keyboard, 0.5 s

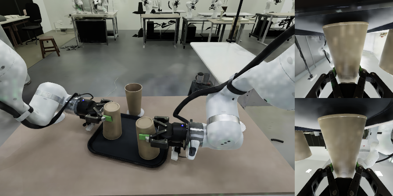R -21 443 447, -99 1 15, -15 0 -99, 72. L -140 444 542, 96 1 -29, 29 0 96, 72. Camera 577, 0 56 83, 100 0 0

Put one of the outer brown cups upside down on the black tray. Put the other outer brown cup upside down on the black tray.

R> d16 r21 s3 z15 L> a7 r10 w2 z15
